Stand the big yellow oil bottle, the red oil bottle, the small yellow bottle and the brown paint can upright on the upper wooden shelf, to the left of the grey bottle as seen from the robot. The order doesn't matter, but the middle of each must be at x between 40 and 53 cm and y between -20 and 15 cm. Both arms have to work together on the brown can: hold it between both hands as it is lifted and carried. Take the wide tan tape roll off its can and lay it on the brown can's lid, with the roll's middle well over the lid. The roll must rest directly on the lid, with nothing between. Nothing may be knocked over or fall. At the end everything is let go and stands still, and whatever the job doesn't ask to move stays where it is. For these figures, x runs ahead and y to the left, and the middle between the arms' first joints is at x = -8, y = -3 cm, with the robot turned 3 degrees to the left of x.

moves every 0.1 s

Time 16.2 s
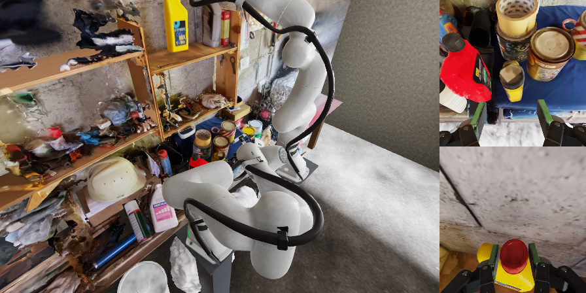C541 R449540557428556541553506584040e581577487 L513712468440558555569503573067e535636321

R501511506502500496490
R500511503501500496490
R500511503501500496490 L500502498
R501510503501500496490 L500502498
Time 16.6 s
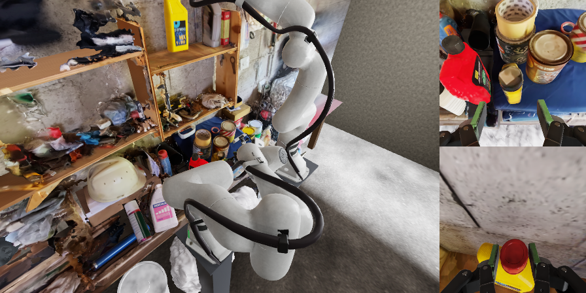C541 R449540558428556541553506584040e581577487 L513711468439557556569503573067e536638321

R501510503501500496490 L500502498
R501510503501500496490 L500502498
R501510503501500496490 L500502498
R501510503501500496490 L500502498
R501510503501500496490 L500502498
R501510503501500496490 L500502498
R501510503501500496490 L500502498
R501507503501500496524 L496508503499497499500
R501504502501500496524 L492514508499494499500
R502503502501500496524 L485523516500491499500
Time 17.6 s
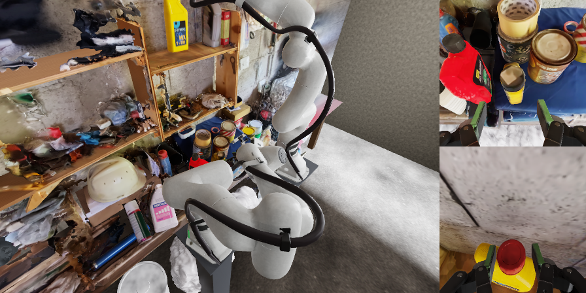C541 R450541558429557542554505584055e581577487 L511713468438557553567503574067e538638324

R501500501501500497515 L481530523500489498500
R502496500 L478533526501491498500
R502493500 L477534527502494499500
R506488497 L480530524502497499500
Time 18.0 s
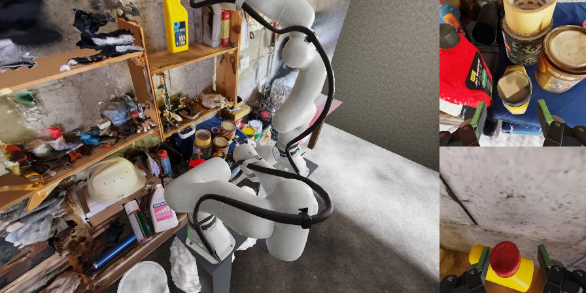C541 R450542558430558542554505584064e581577487 L504723475434558547560503580067e549640336

R510483495 L483527519
R522474487 L488520515
R532465480500500499500 L491515512
R544484470494503499500 L496508508501501500460e506508510
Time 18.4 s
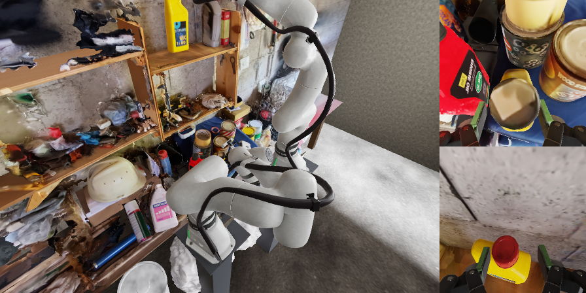C541 R455538556431559543555504583064e583577485 L498730479433559546558502581066e555642345

R552507463488505500500 L499503506501502500460e503507504
R549539459482508502500 L501500506501502500460
R546563459479510503500 L501499506502503501469
R541579459477511504518 L500498505502502501480
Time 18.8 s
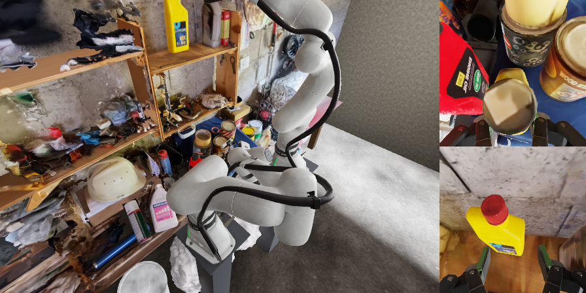C541 R469548549435565538561516578064e594577474 L498731479434560546558502581040e556643347

R537585460478512505518 L500497505502502501481
R533585461479512507521 L500496505502502501481
R531584462479513507508 L500496505502502502490
R529582462480513508500 L501489504502502502490
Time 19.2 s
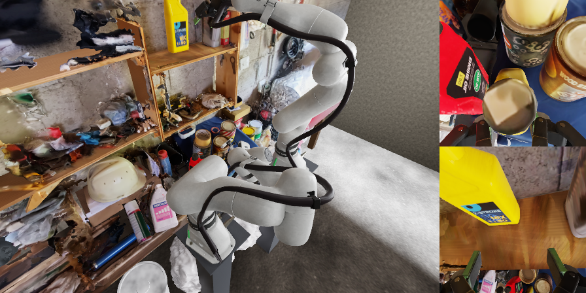C541 R480575541438572532570532564086e608582459 L498731479434560546558502581040e555642346

R527580462480513508500 L502481503502502502490
R525578463481513508500 L505464499502502502490
R524577464481514507500 L506448495501502502490
R523576466481515506500 L507435491502503502490
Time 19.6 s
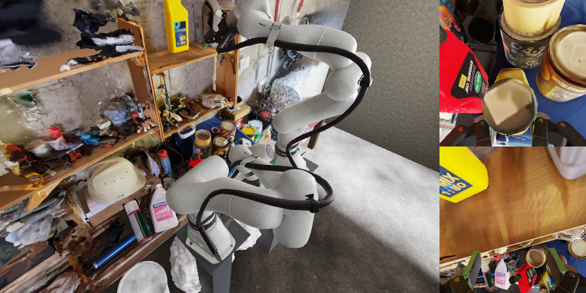C541 R489603535440575526577546545086e618590448 L501725479435560545558501582040e553641343

R521574468481516506500 L505429487502503503490
R518574470481517505500 L501439486502502503490
R515573472481518504500 L498450488501502503490
R513573474480520503500 L495466493502502504490e484507476
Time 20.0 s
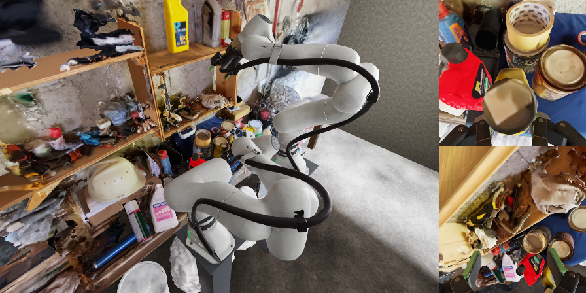C541 R497630530443580521582553520086e624597441 L504711475436561546559500581040e546637333

R511573476480521501500 L493477498502501504490e491511485
R509572478479521500500 L491482501502501505490
R508572480478520498500 L491483503502501505490
R506572482478519497500 L492483504503501505490
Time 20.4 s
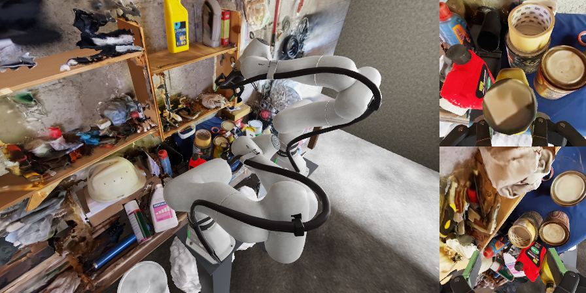C541 R504658526450586513585551489086e625600438 L503709474436561546559501581040e544638331

R504571484477519495500 L493484504503501504490
R501572485477517493500 L494486503503501504490
R497574487477515491500 L496489501502501503490
R494576488477512490500e444449547 L498493499
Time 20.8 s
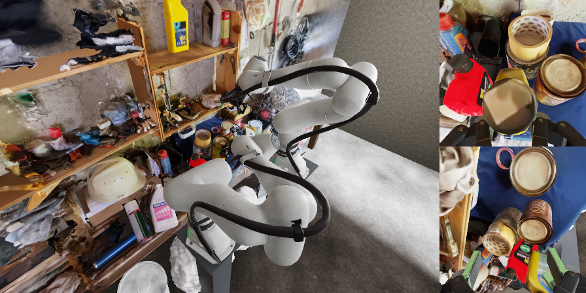C541 R512683523458591502584539464086e620596441 L502706475434558548560501580039e544640330

R491578489477509489500e431443563 L499497498e498506496
R489573491479506490500 L500500499e499505498
R486567492480503491500 L500502500
R481552493484501494500 L500503501
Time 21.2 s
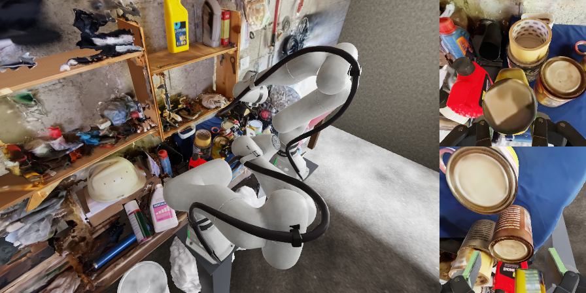C541 R518707521469594488584521450086e606583455 L501705475434557548560502580039e544642328

R477539494487499496500 L501503501
R471518496491498499500 L501504501
R468504497494498502500 L501503501
R467494498497498503500 L501503501
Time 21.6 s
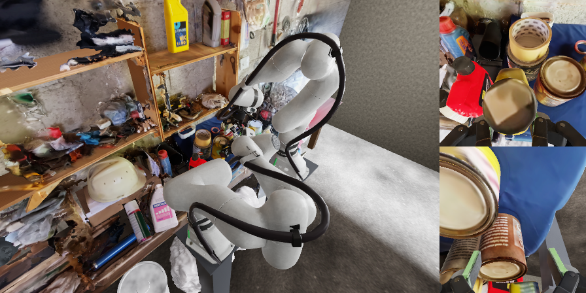C541 R519717520475595481584512447086e595578468 L502705475434558548560501580039e544642328

R468490499498497504500 L500503501
R470489499499497504500 L500502501
R471489498499497504500
R474491498498498504500
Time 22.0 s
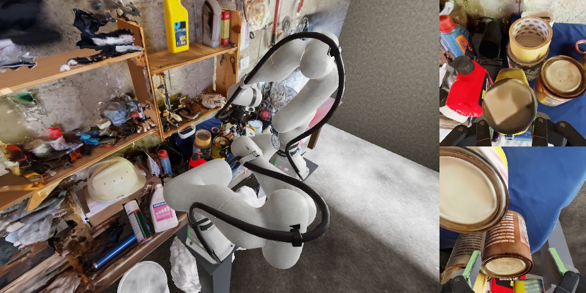C541 R515715520473594481584514448086e594578469 L501705475434558548560501580039e544642328

R480494497498498502500
R488497498 L501501501
R495500499 L502501501
L502500501
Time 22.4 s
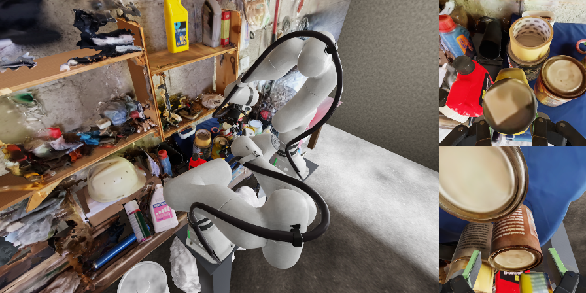C541 R511714520472594479585514449086e592577471 L501706475434558548560502580039e544642328

R503500500 L502500501
R503499500
R503498500
R502498500
R502498500
R502498500
R502498500
R502498500
R502498500
R502498500 L498490500
R502498500 L496480499499500500490
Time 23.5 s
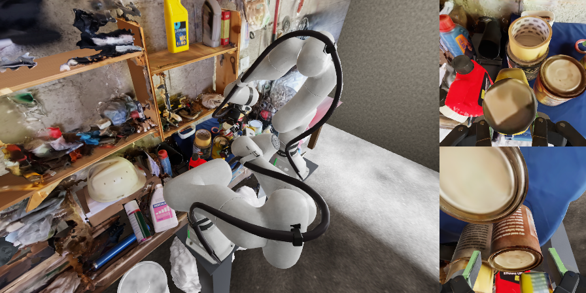C541 R511714520472593478585514449086e592577472 L502705475434558548560501580039e544642329

R503499500 L493463499498500500490
R503500500 L489449497496499500490
R503501500 L486434494496499500490
R503501500 L484426492495500500490
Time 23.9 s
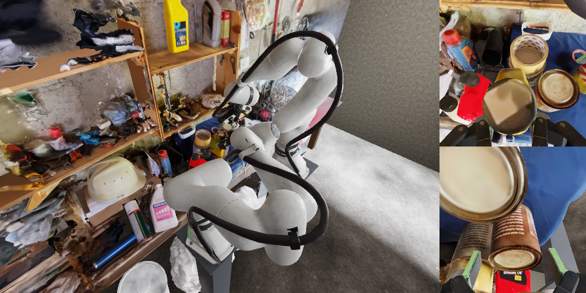C541 R511714520472593479585514449086e592577471 L499691477435560546559502581039e543640328

R502501500 L483420491495500500490
L481418491495500500490
L481417492495500500490
L482416493495500500490
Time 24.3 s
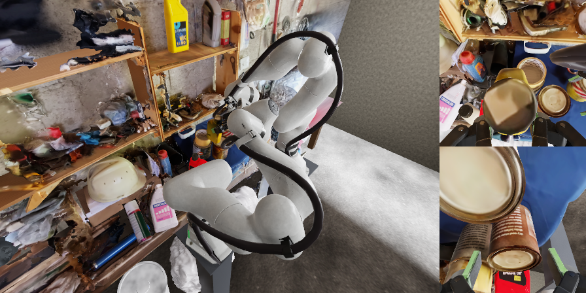C541 R512714520472594479585514449086e593577471 L495666475437563545560504580039e541638327

L481415495496500500490
L479415496496500500490e503473515
L476415498495499500490e504468520
L476417498495499500490
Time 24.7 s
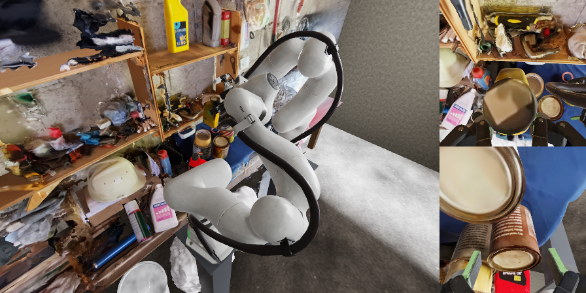C541 R512714520472594479585514449086e593577471 L492644474438564546562505578039e541634328

L475419500494499499490
L475420503494500498490
L473421507493500497490
L470421510493500496490
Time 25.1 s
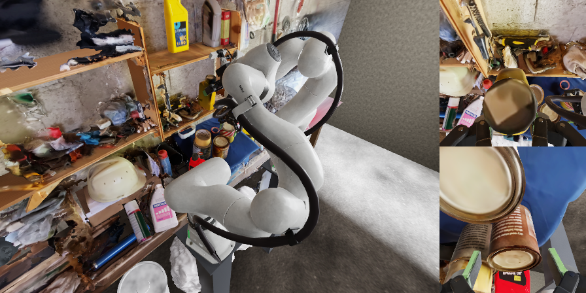C541 R512714520472594479585514449086e593577471 L488615472438563546564506577039e543627335

L466421514493500495490
L461422517493500495490
L453425524493500495490
L447429530494500495490
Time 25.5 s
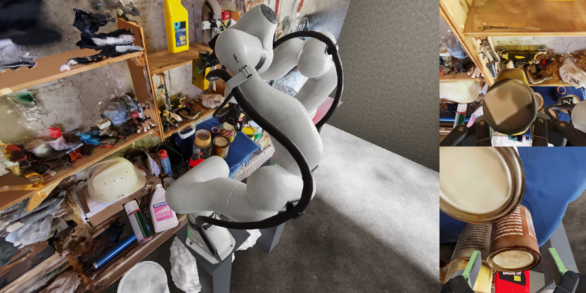C541 R512714520472594479585514449086e593577471 L482591474440565547566507575039e541613344

L437440539494499495490
L429450547494499496490
L424465553495498496490
L421475557495498496490
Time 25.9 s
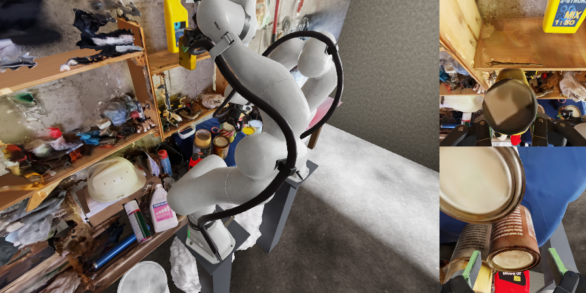C541 R512714520472594479585514449086e593577471 L468576484442567546567508574039e534598357

L421484559496498497490
L423491560497499497490
L426496558497499498490
L428499555498499498490
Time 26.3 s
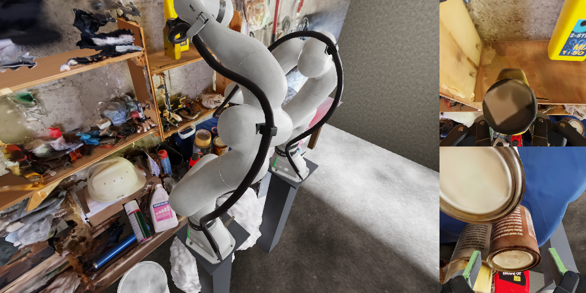C541 R512714520472594479585514449086e593577471 L451571498442568545567508574039e524588371

L432502550498499498490
L435504547
L441508542
L445511539
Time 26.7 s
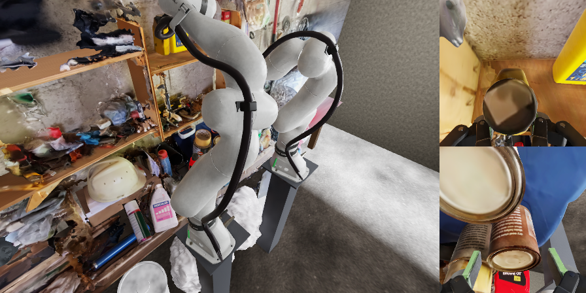C541 R512714520472594479585514449086e593577471 L438571509442569544567509574039e515582380

L456517529
L465522520500498498490
L472524512500497498490
L477525507500496499490
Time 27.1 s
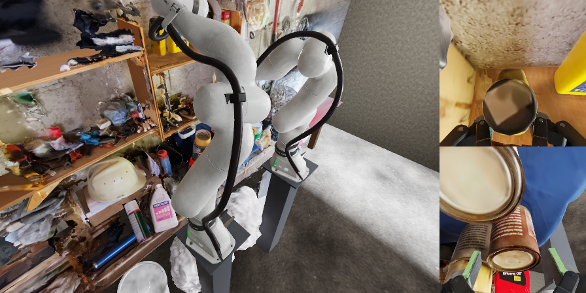C541 R512714520472594479585514449086e593577471 L434574514444569545568509572039e510581384

L478525504500496499490
L479525503500496499490
L479522501500496499490
L480518500500496499490
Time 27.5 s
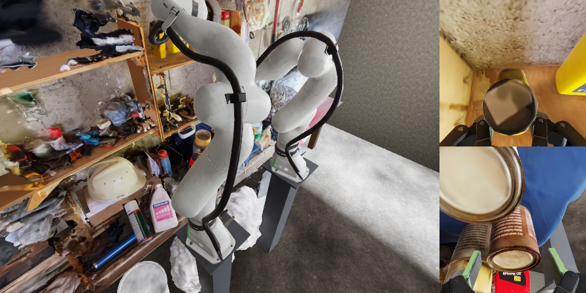C541 R512714520472594479585514449086e593577471 L433578515444570545569509572039e510581384

L481515500501496499490
L482513499501496499490
L482513499501496499490
L482513499500496499490
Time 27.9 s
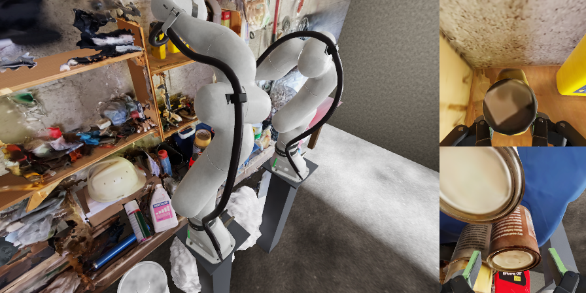C541 R512714520472594479585514449086e593577471 L432579515443569544568509573039e511581384

L483512499500496499490
L487508500
L492503502
L497500504
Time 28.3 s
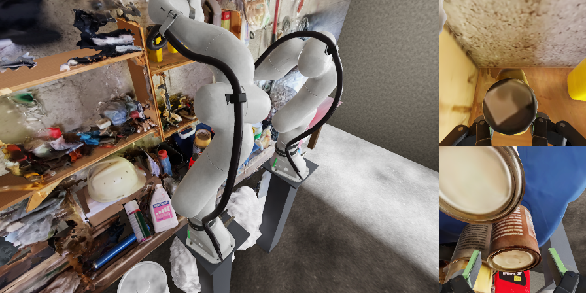C541 R512714520472594479585514449086e593577471 L428581514442569542565509575039e510581384

L499500504
L501500504
L502500504
L502500503
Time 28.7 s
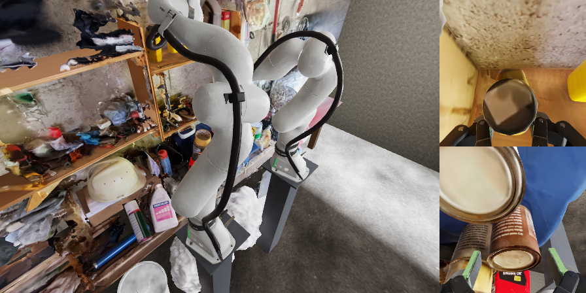C541 R512714520472594479585514449086e593577471 L428581515442569543565509575039e510581384

L502500502
hold
hold
hold
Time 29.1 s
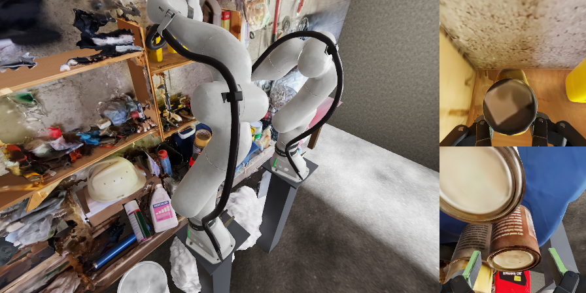C541 R512714520472594479585514449086e593577471 L428581516443570543566508575039e509580384

hold
hold
hold
hold
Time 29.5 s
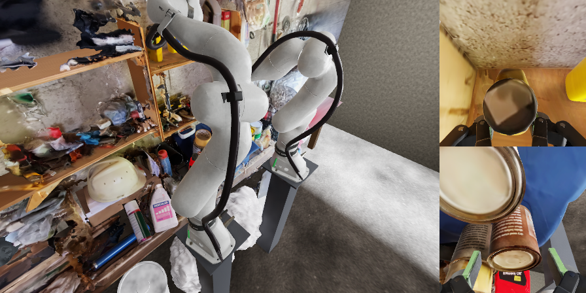C541 R512714520472594479585514449086e593577471 L429581515443570543566508575039e509580384

hold
hold
L500499499500500500521
L500498499500500500521
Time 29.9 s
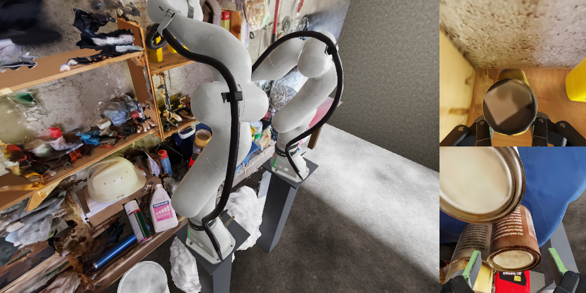C541 R512714520472594479585514449086e593577471 L429581515443570543566508575043e509580384

L501498499500500500521
L501498499500500500514
L500500498
L500501497
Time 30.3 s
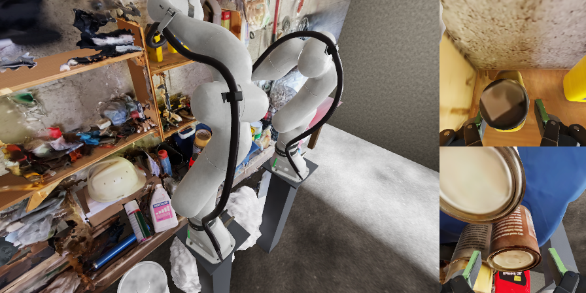C541 R512714520472594479585514449086e593577471 L429580515443570543566508575060e509580384

L503496495
L506491493
L512480488
L518471484
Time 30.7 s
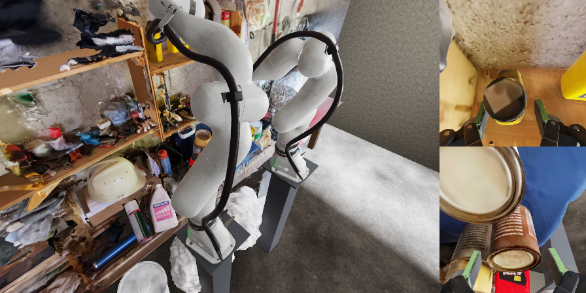C541 R512714520472594479585514449086e593577471 L431576514443570543566508575060e509580384

L526463478
L532459473
L544482469499501498500
L554506467499502496500
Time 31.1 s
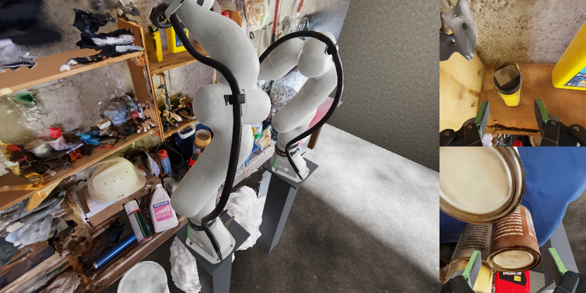C541 R512714520472594479585514449086e593577471 L441565508443570543566508575060e511581381

L553543472499503494505
L547569475499503493505
L536589479499502493524
L527596482500501494520
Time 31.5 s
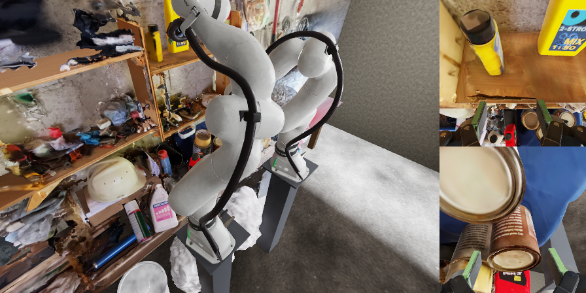C541 R512714520472594479585514449086e593577471 L457580504449575542569506572071e519585372

L522598484501501494521
L520597484502501494509
L520596485503501495500
L520595486503501495500
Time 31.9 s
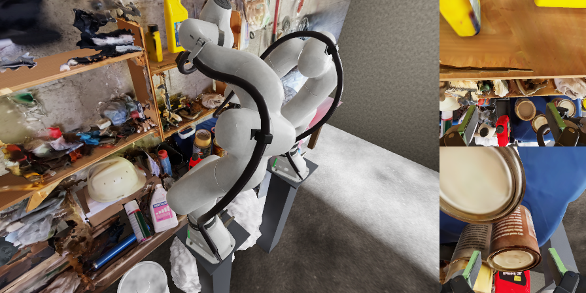C541 R512714520472594479585514449086e593577471 L464607502455579543571502570086e525590363

L520594486504501495500
L519593486504502496500
L518592486504502496500
L518591486504502496500
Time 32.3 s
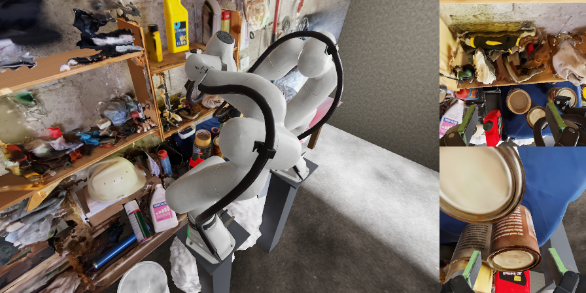C541 R512714520472594479585514449086e593577471 L473635501461581545574498567086e527593357

L518590486504502496500
L517589486503502496500
L517588486503503496500
L517588488503504496500
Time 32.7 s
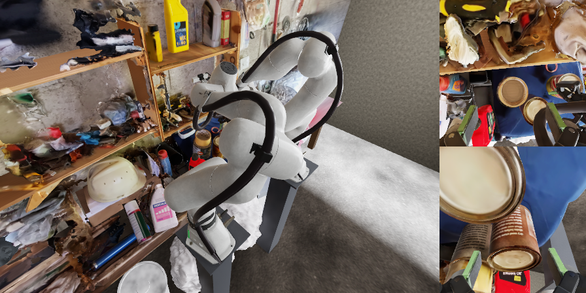C541 R512714520472594479585514449086e593577471 L480661499466581547577495564086e526594354

L519589490502506496500
L521590491500508497500
L525590492498513498500
L528590492496517500500
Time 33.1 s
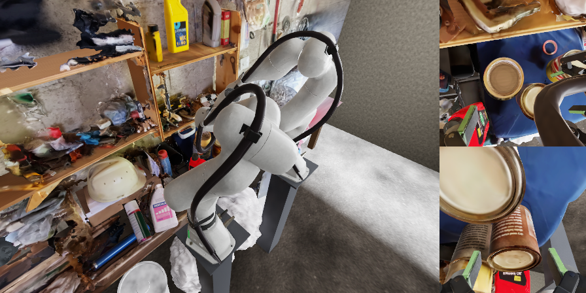C541 R512714520472594479585514449086e593577471 L489686497471581551584495555086e523589361

L529584492494523502500
L528578492492528506500
L524566493492530507500
L521556494492530507500
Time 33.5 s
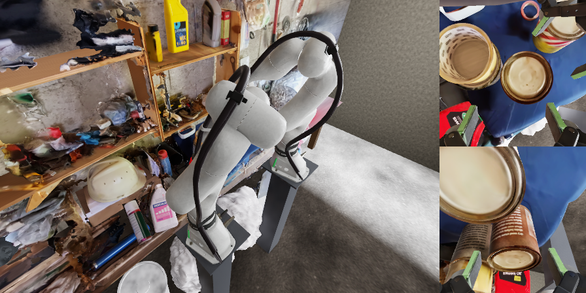C541 R512714520472594479585514449086e593577471 L502708495481584551596504529086e517584378

L513541494493524505500
L507530495495519504500
L500516498497512503500
L496508499499507502500
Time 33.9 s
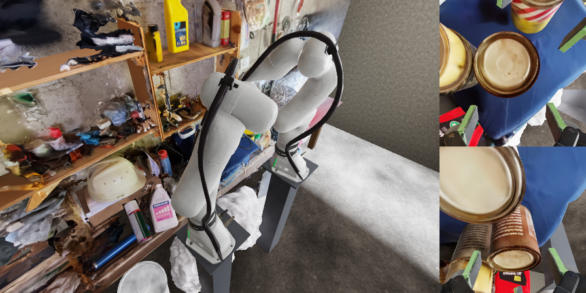C541 R512714520472594479585514449086e593577471 L507717494488587549599507511086e514583390

L492503499500504502500
L491502498
L490502498
L490502498
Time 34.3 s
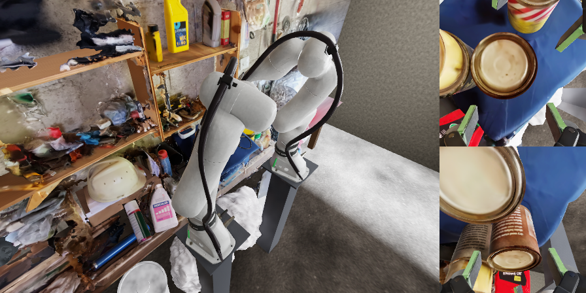C541 R512714520472594479585514449086e593577471 L507717494489587549599508509086e513583391

L490502497
L492502496
L495502496
L498502497
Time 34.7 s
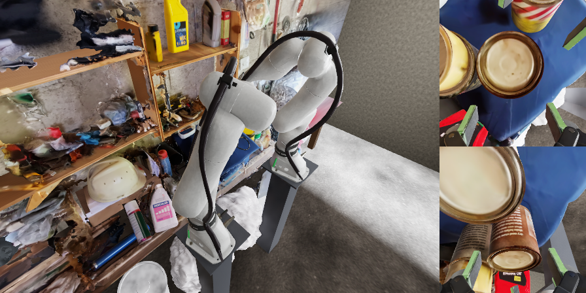C541 R512714520472594479585514449086e593577471 L505718493488586549599509508086e513583391

hold
hold
hold
hold
L499505503
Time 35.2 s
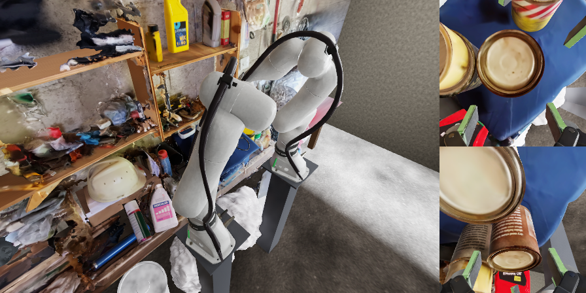C541 R512714520472594479585514449086e592577471 L505718493488586549599509508086e513583392

L499511506
R497508498 L497517510
R494516496 L497520513
R491527493 L496521517
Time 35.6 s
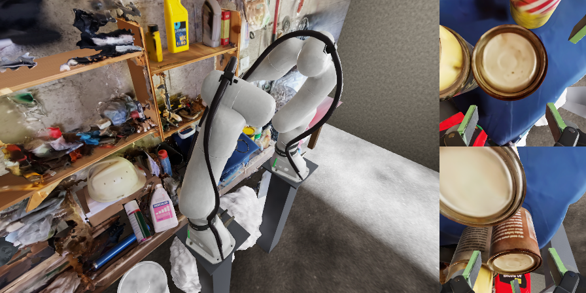C541 R511716520473594480585514449086e591577473 L504723494489587549599509506086e514584398

R488534489 L496521517
R488529489 L497516515501497501500
R488527490 L496517514501497502500
R488523492 L496517514501497503500
